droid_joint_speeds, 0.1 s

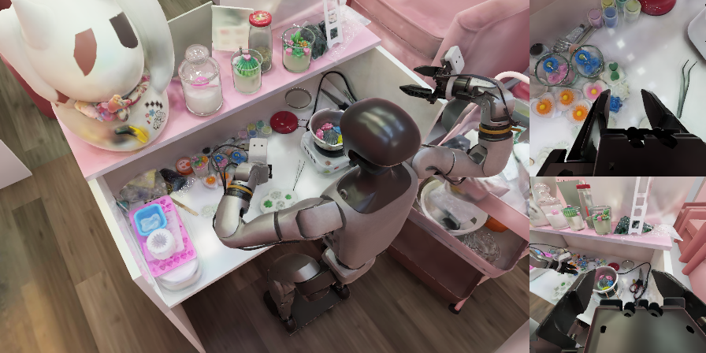R joints 40 -62 -106 -23 82 74 49, 165 -280 331, 88 36 -31, 36 -93 -5, 82. L joints -45 60 -40 -20 -92 58 29, 297 91 58, 50 -34 -80, -57 -82 -1, 42. Camera -235 423 1005, 45 -30 -84, -55 -84 1

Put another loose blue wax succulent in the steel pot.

[0.00, 0.00, 0.00, 0.00, 0.00, 0.00, 0.00, 0.00, 0.23, 0.03, 0.05, -0.08, -0.09, -0.21, 0.32, 0.47]
